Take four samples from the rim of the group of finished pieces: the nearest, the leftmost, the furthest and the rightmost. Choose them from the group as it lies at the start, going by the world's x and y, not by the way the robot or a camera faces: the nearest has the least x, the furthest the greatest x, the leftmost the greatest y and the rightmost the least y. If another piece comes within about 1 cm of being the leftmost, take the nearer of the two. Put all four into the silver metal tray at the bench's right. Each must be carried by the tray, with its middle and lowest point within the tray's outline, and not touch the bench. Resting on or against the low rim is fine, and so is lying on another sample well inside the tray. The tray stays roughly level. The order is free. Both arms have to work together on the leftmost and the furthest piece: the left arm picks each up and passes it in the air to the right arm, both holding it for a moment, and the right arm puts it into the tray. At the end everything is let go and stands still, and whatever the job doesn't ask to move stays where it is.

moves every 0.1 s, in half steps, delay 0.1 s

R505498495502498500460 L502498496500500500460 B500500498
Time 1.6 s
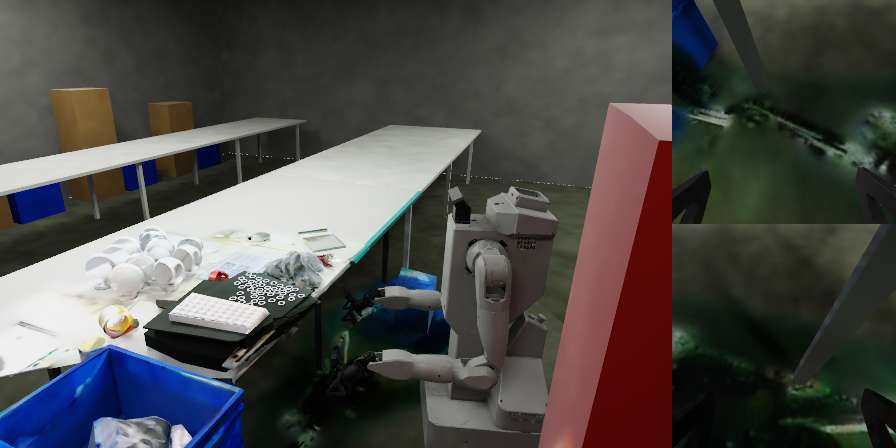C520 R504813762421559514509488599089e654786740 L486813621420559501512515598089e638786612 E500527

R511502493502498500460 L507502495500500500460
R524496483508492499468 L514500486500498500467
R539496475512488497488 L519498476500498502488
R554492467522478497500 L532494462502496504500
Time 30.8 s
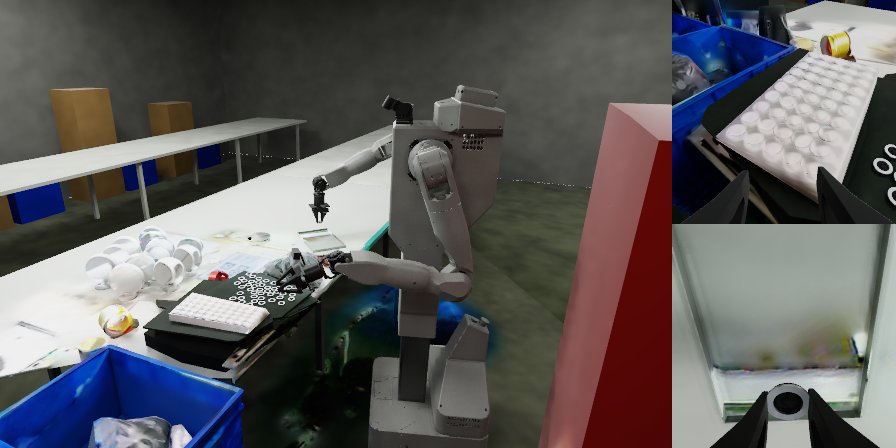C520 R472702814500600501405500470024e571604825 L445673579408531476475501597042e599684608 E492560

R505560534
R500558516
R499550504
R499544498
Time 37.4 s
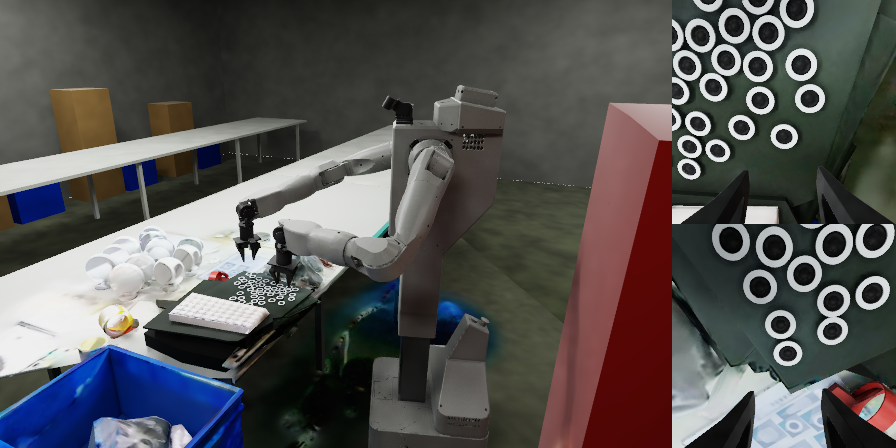C520 R402693671500600501412500452041e490619732 L446691613495599509594508466042e529632535 E492560

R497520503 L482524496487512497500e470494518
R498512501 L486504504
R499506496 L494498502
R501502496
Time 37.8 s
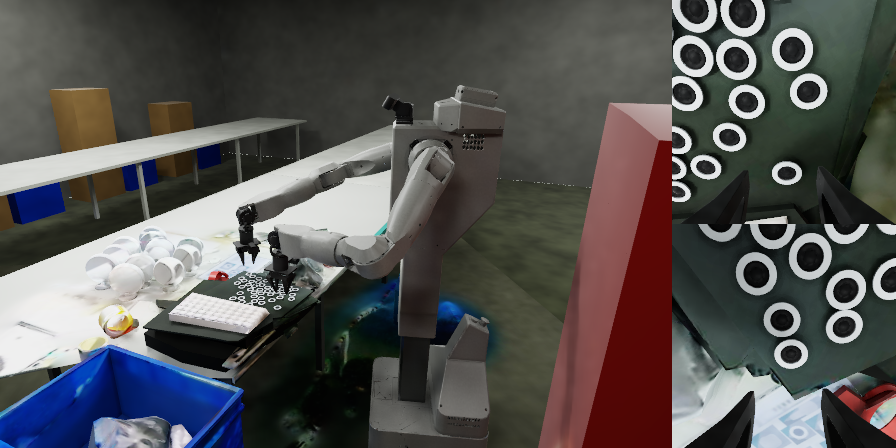C520 R401697673500600501412501453041e491621731 L444697612499600500591501458042e523632538 E492560

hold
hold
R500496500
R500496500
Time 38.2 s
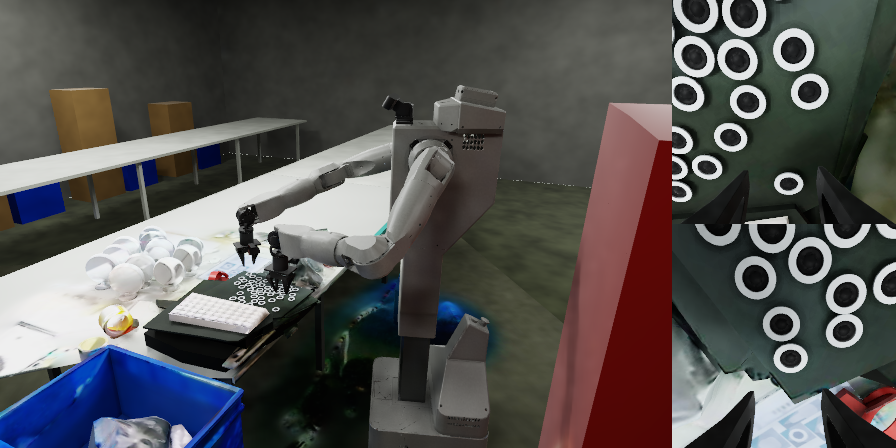C520 R401698673500600501412501453041e491621730 L444697612499600500591501458042e523632538 E492560

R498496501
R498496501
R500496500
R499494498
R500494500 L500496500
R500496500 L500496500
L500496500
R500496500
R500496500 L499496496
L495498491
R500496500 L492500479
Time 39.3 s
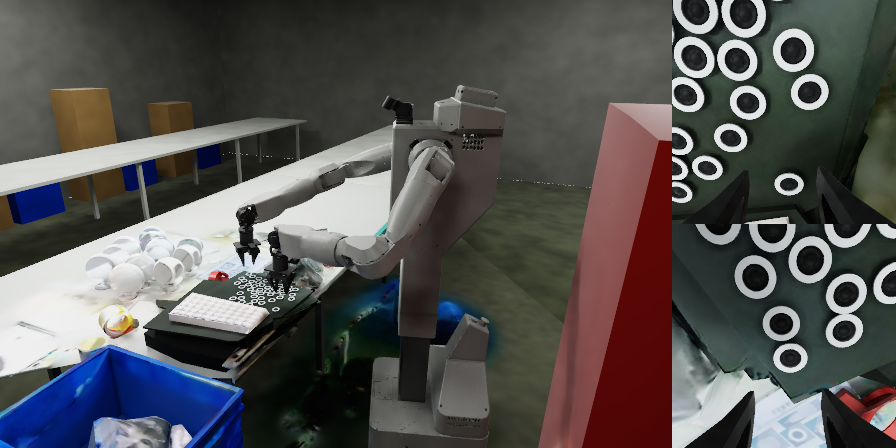C520 R401698673500600501412500453041e491621730 L444697612499600501591501458042e523632538 E492560

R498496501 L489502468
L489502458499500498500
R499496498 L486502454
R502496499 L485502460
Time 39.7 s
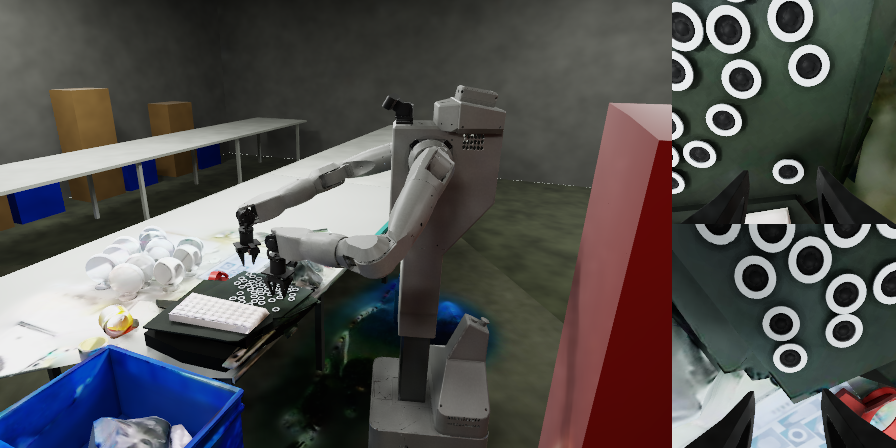C520 R401698673500600501412500453041e491621730 L442698607499600501590501457042e524631537 E492560

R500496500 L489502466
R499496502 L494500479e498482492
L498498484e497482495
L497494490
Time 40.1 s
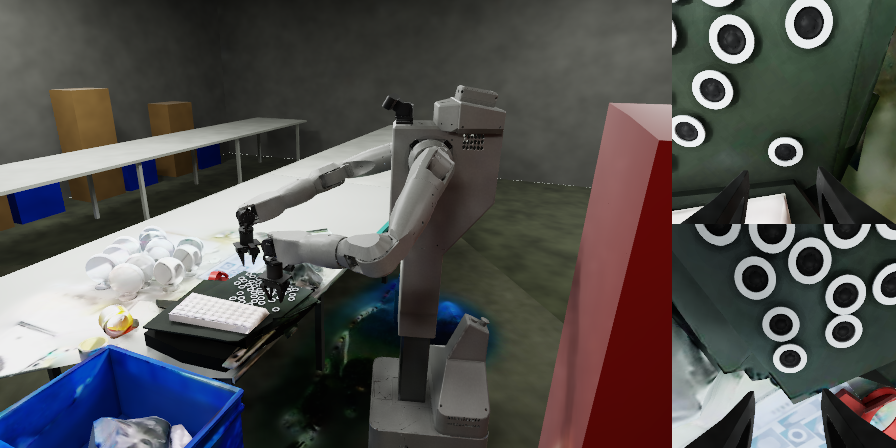C520 R401698673500600501412500453041e491621730 L440700602500600501590500457042e525629535 E492560

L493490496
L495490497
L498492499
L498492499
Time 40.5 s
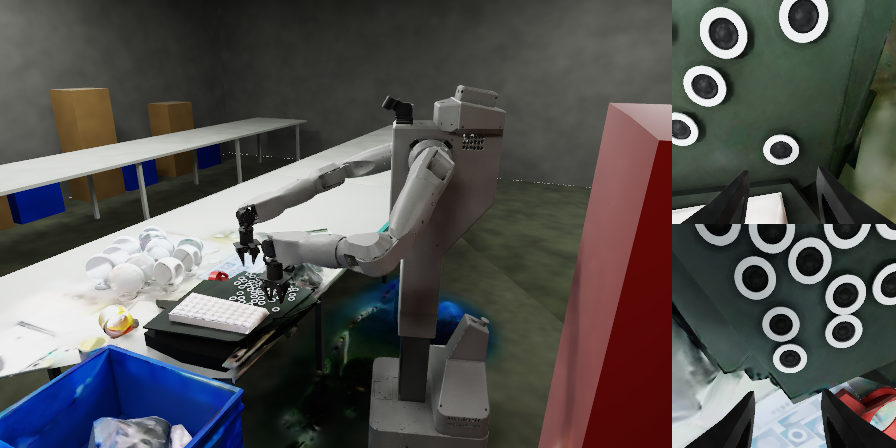C520 R401698673500600501412500453041e491621730 L440700601500600500590500457042e525629535 E492560

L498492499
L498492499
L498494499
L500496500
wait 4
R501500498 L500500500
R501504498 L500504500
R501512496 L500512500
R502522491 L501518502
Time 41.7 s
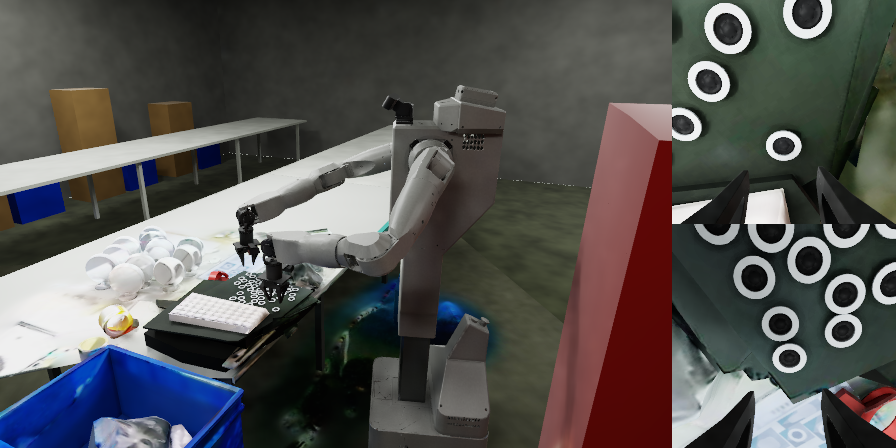C520 R401698673500600501412500453041e491622730 L439700600499600500591501458042e525629535 E492560

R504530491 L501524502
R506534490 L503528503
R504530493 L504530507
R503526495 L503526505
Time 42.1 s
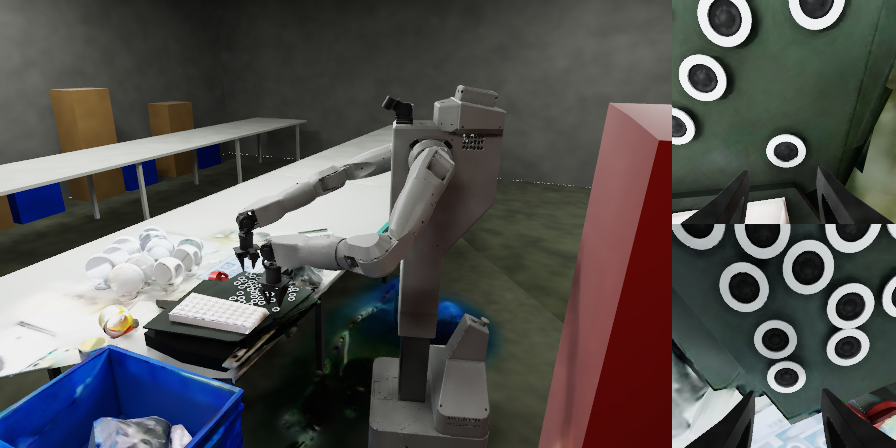C520 R401704672500600501412500453041e492624726 L439704600499600501591501458042e525630535 E492560

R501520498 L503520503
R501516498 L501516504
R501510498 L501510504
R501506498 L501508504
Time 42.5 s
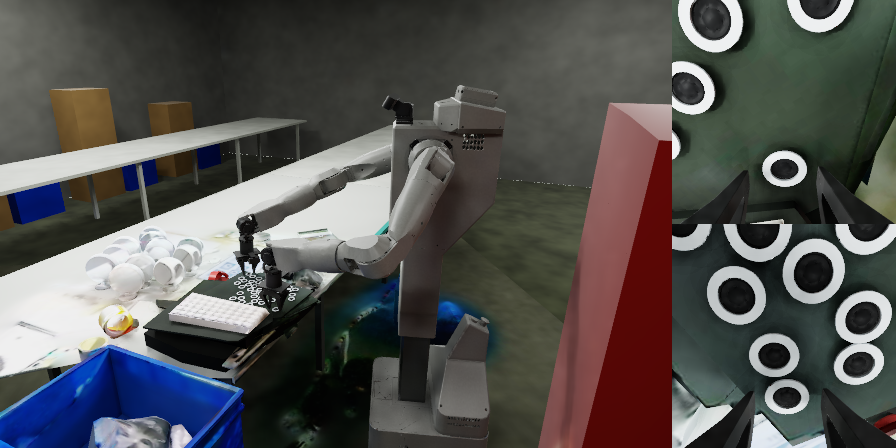C520 R401708672500600501412500453041e493625724 L439707600499600501591501458042e525631536 E492560

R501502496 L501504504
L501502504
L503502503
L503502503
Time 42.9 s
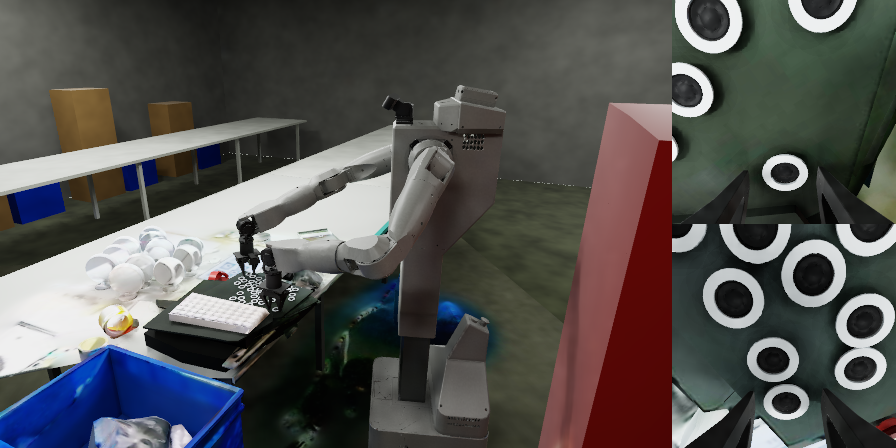C520 R401709672500600501412500453041e493626723 L439708600499600501591501458042e525631537 E492560

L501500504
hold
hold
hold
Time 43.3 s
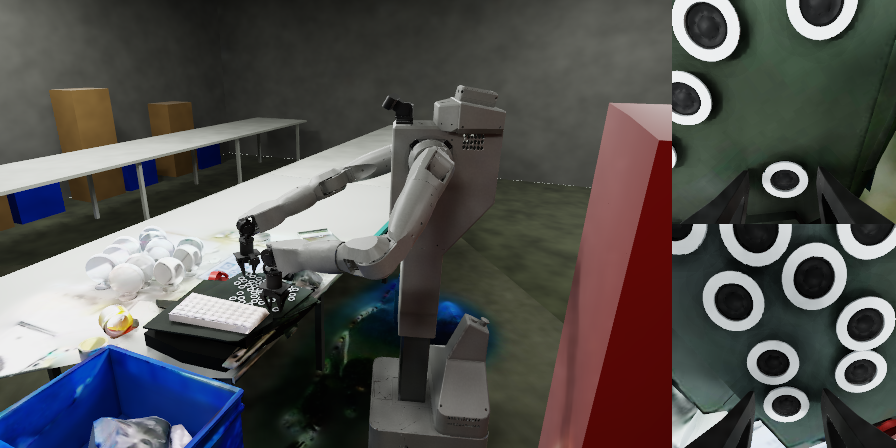C520 R401709671500600501412500453041e493626723 L439709600499600501591501458042e525632537 E492560

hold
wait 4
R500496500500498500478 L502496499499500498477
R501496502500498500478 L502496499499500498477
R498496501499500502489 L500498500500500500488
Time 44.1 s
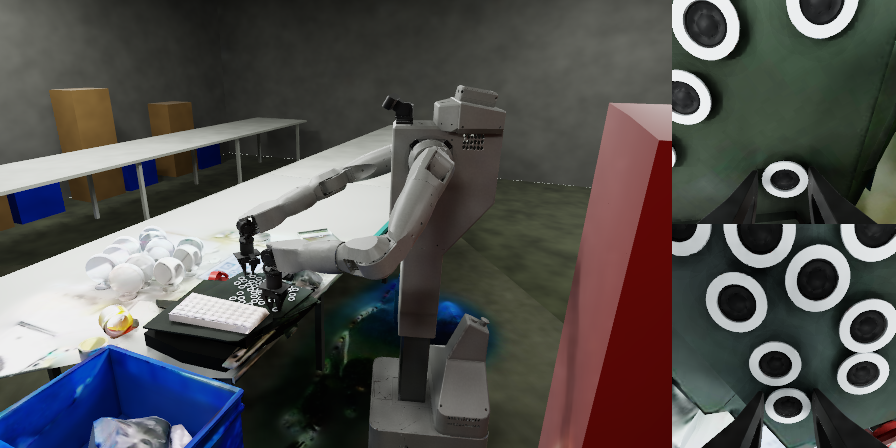C520 R402709671500600501412501452027e493626723 L439709600500600501591501458027e525632537 E492560

R498496501499500502494 L501498502500500500495
R500496500500500500494 L501496502499500498495
R502496501501500498494 L500496500499500498495
R502496501499500498504 L500498500500500500505
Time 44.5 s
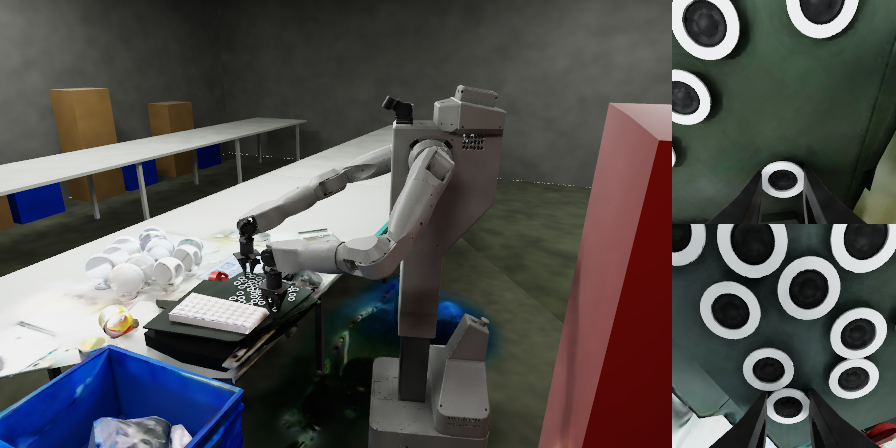C520 R401709670499600500412499452025e493626723 L439709600500600500591500458024e525632537 E492560

R501496502
R499494502 L502496499
R500494500 L499494498
R499484502 L498486494
R497476505 L498482494
R496458507 L497468495
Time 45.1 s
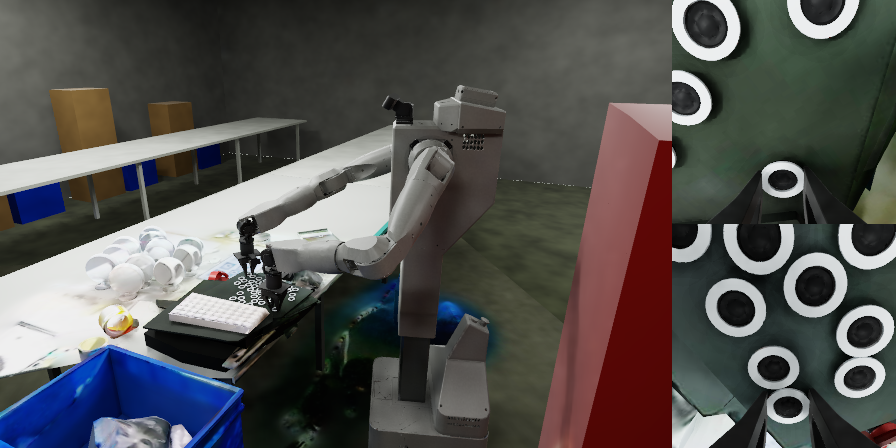C520 R402709671500600500413500451025e493625724 L439709600500600500591500458024e525632537 E492560

R495440512 L494454493
R495410520 L495434495
R499392525 L494418500503500503500
R509384547501504502500 L497398511507500504500
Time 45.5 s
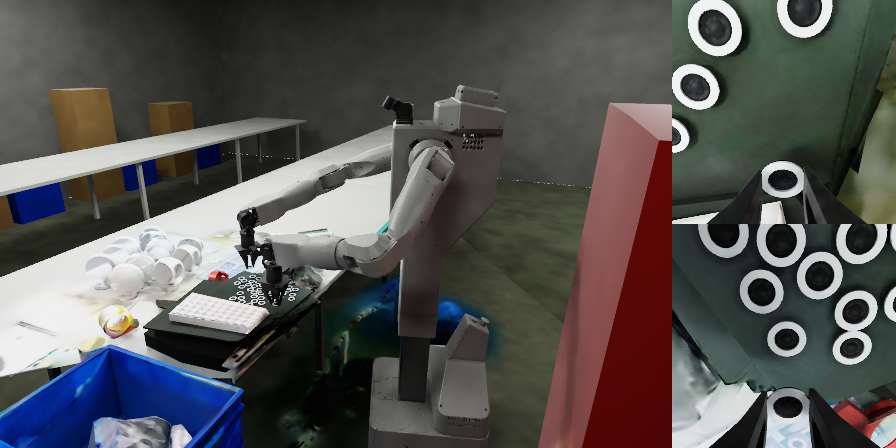C520 R403698672501600501413501451025e492622732 L440701600501600500590499456024e525629535 E492560

R518384566501506504500 L500388516512500505500
R533400591 L506386529516502506500
R544416610500506500500 L510388539521502507500
R557438628500506500500e546470647 L518400559527504507500
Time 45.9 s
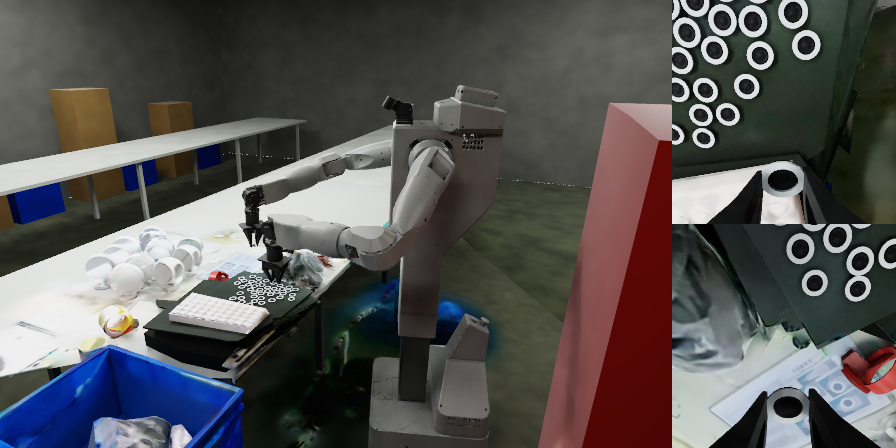C520 R408678683499600501412500453025e492614751 L441680606498599510589506455024e526623531 E492560

R567454641500506500500e560472652 L521410571529506509500
R577472653500508500500e574474658 L525426584534506510500
R582480666500510500500e589474660 L532440595536506509500
R589490677500510500500e601476661 L537460600538506509500
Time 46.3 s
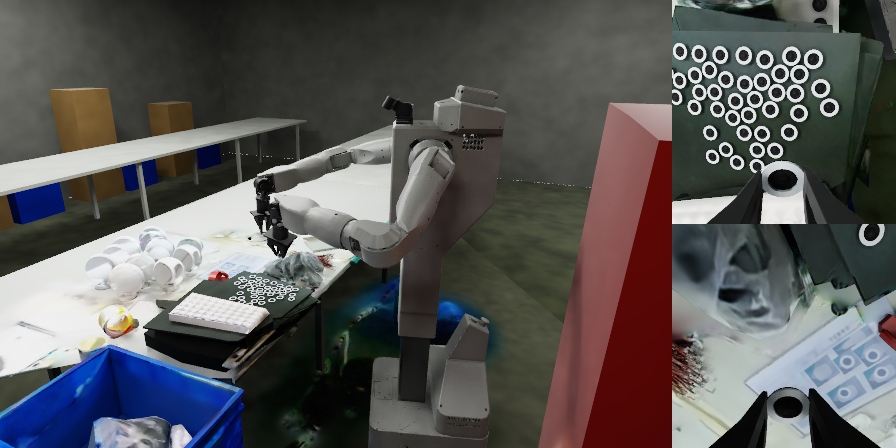C520 R417672701499600501411500455025e500610772 L444662622492594533586524455024e527620529 E492560

R594494686500510500500e615476659 L539470606542508509500
R600504695500512500500e630478658 L540482609542508509500
R606512701500512500500e641478653 L541488613544510509500
R611522706500512500500e651480646 L542492617544510509500
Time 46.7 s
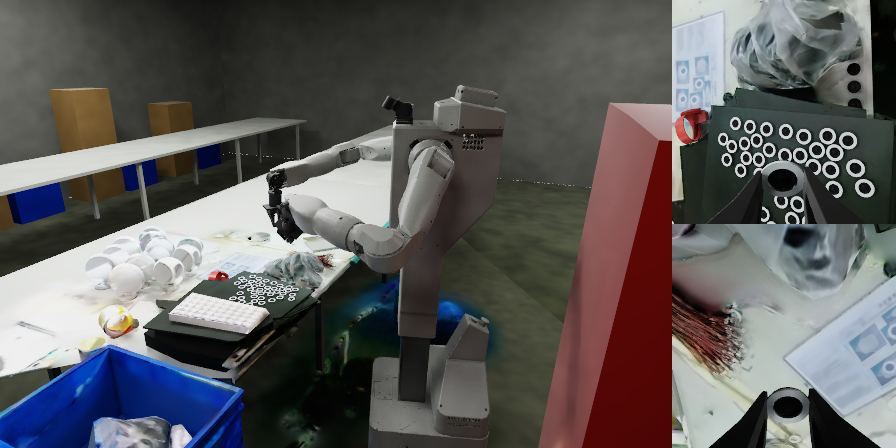C520 R427672722499600501409500459025e512608790 L450656643486579559582543461024e530625530 E492560

R617532711499512498500e662482639 L541496615544510509500
R622544714499512498500e669484628 L542498617546510508500
R624548715499512498500e673484619 L540498618546510508500e517584554
R624556715499512498500e676484606 L538498618543510507500e516590566
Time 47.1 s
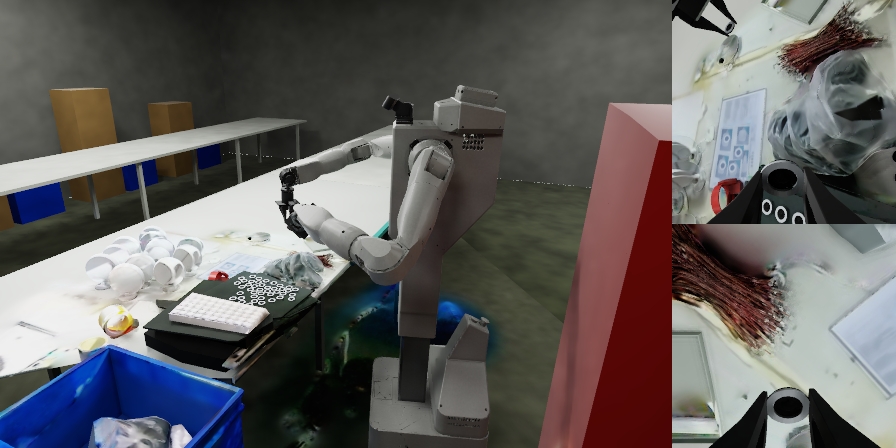C520 R439675745499600501407499462025e528607806 L457656666485555582575560473024e532637537 E492560

R624562715499512498500e674484594 L537500623541508507500
R623570711499512498500e669484581 L532500620539508508500
R622576707499512498500e659482569 L529496616538508509500
R615582695499510498500e643484555 L523494610533506506500
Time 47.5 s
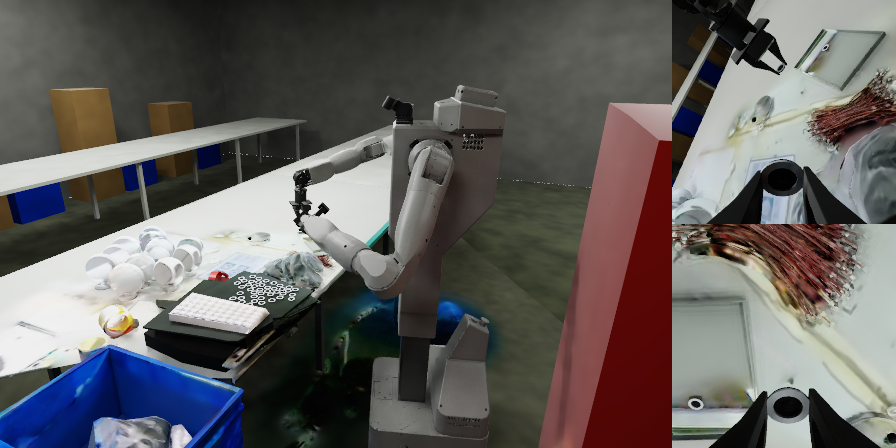C520 R452684770499600500406499466025e548606817 L464655689488528595569572488024e534654551 E492560

R606584679501508498500e621486540 L520494604528504505500
R590586650501508498500e590492526 L517492593522504504500
R569578612501508496500 L512492584518504504500
R541566566 L507490571516502504500
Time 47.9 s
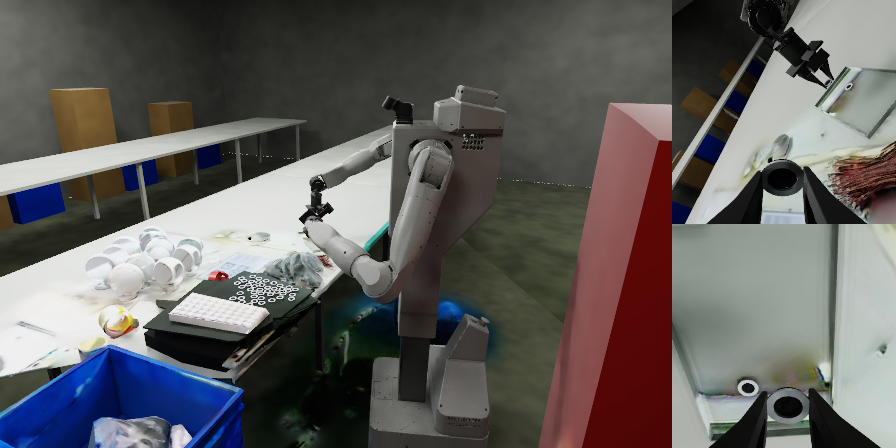C520 R470700801500600500404500472025e567604824 L468656709491511599566575498024e534665566 E492560

R524562533 L503490563513502503500e501528564
R510554520 L501490556509502502500
R506552513 L502490551506500500500
R504548505 L499490542
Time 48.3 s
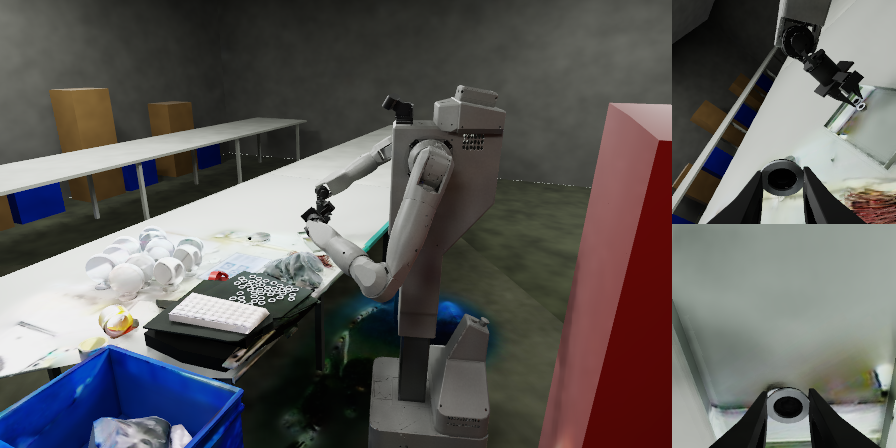C520 R475712809500600500404500472025e570607824 L469656721492503600565576503024e533671578 E492560

R504546499 L497492536504500501500
R503536495 L493490529
R499526496 L492492525
R497514497 L496492518
